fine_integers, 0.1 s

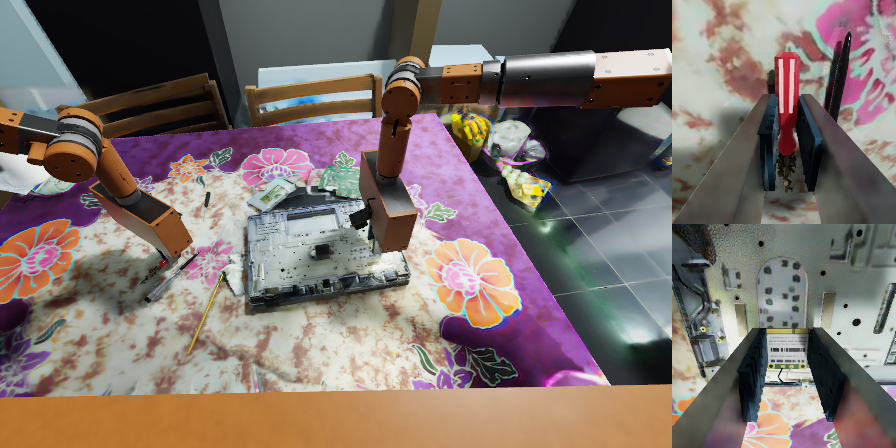R 423 -85 51, -3 1 -100, 98 17 -3, 26. L 419 322 25, 0 0 -100, -54 -84 0, 11. Base. Head 0 52. Camera 57 1 552, 63 -1 -77, -2 -100 0
42337,-8546,5107,-20023,-23883,187,2560,41885,32201,2470,-30139,8742,-18,1063,0,0,0,-2,9075

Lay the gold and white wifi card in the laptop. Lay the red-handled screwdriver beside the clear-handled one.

42354,-8549,4779,-20034,-23886,190,1970,41848,32183,2053,-30129,8765,-3,410,-1,0,-2,-1,9058
